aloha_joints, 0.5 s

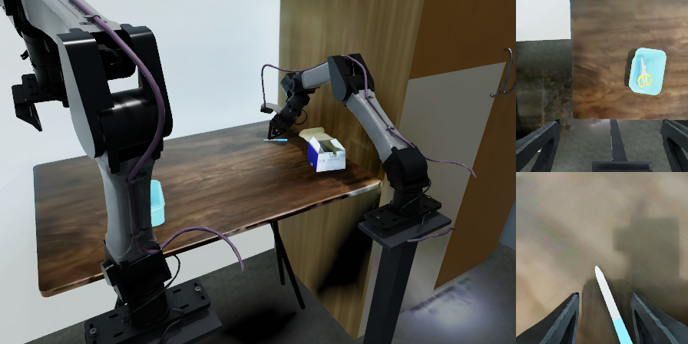R joints -6 150 126 -42 -24 -39, 594 -301 26, 41 36 -84, 63 -77 -2, 45. L joints 12 74 90 -79 5 12, 272 352 308, 44 0 -90, -1 -100 0, 89. Camera -462 357 549, 76 -43 -48, -49 -87 0
[0.209, 1.299, 1.562, -1.385, 0.095, 0.205, 1.00, -0.097, 2.624, 2.202, -0.730, -0.414, -0.687, 0.50]

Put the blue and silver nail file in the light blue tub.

[0.209, 1.299, 1.562, -1.385, 0.095, 0.205, 1.00, -0.106, 2.647, 2.163, -0.658, -0.418, -0.703, 0.48]
